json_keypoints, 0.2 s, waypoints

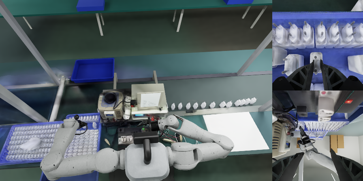R 226 28 265, 0 93 -38, -100 0 0, 55. L 378 516 82, 41 0 -91, 0 -100 0, 14. Camera -143 47 1303, 57 -2 -82, -6 -100 -2
{"right": {"points": [226.1, -83.5, 309.8, 263.1, 27.9, 264.8, 188.3, 27.6, 264.7]}, "left": {"points": [327.8, 516.7, 191.4, 377.5, 499.4, 82.3, 377.6, 533.4, 82.2]}}

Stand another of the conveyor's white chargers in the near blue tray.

{"right": {"points": [226.2, -83.6, 309.7, 263.5, 27.7, 264.7, 188.4, 27.5, 264.5]}, "left": {"points": [327.8, 515.7, 187.7, 376.5, 490.8, 78.1, 376.5, 540.5, 78.0]}}
